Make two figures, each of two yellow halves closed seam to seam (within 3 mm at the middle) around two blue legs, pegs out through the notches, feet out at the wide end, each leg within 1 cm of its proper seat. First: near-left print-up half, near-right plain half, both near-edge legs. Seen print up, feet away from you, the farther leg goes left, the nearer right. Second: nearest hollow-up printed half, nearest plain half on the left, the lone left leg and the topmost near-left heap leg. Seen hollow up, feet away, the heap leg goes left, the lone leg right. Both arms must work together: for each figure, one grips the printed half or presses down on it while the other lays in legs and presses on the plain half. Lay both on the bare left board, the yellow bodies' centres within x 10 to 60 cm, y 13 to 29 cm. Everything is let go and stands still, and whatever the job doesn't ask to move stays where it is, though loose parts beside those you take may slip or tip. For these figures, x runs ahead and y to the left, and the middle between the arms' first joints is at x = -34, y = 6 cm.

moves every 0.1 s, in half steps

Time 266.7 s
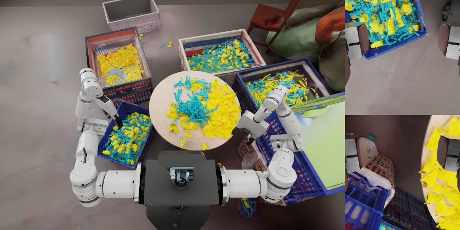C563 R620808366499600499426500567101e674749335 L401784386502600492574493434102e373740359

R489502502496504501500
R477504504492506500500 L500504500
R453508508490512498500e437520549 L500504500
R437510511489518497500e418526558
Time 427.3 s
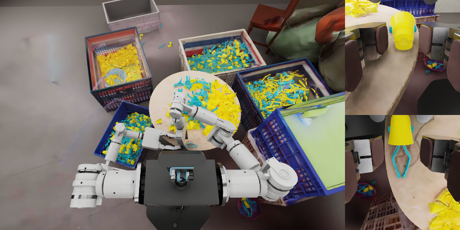C563 R522823362517599499515498599057e578744356 L514834363598517487487500401051e396804298

R501494501
hold
hold
R497500500500510500492 L501500499500500500494
R497502500501522501492 L501500499500500500494
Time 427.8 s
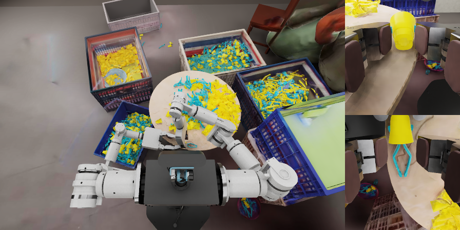C563 R523822362517598499521498598048e578744356 L514834363598517487487500401042e396804298

R497504500504540504500 L501500499500500500495
R497504500504552504500 L503500500500500500495
R494506500504562507492 L504500499500500500495
R494506500507570507494e511538488 L504500499500500500494
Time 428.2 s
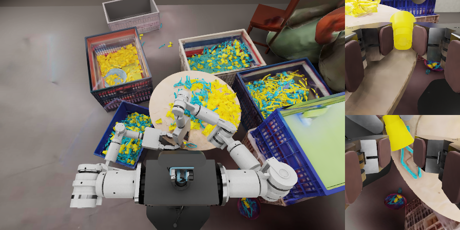C563 R521823363512599497560495580041e580748356 L514835363598518487487500401030e396804298

R496506498507572507493e509542486 L503500500500500500507
R492508494505574509492
R492508497505574509494
R493508498505574506492 L501500499
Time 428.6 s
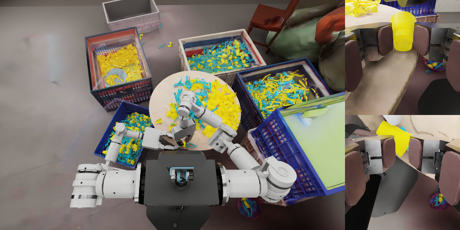C563 R520824362506600496591496542028e582755353 L514835363598518487487501401029e396804298

R494508497505570506489
R494508497507568507493
R496510498505550506500
R496512498501534504500e514512498
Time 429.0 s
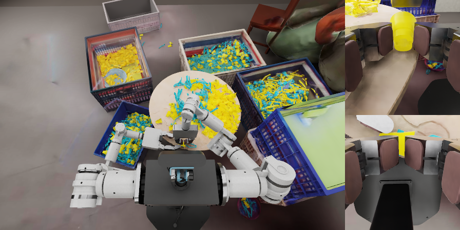C563 R519826362500600499600500492015e583762350 L514835363598518487487501401030e396804298

R499510499500518503500e515500505
R503510500
R500506500
hold
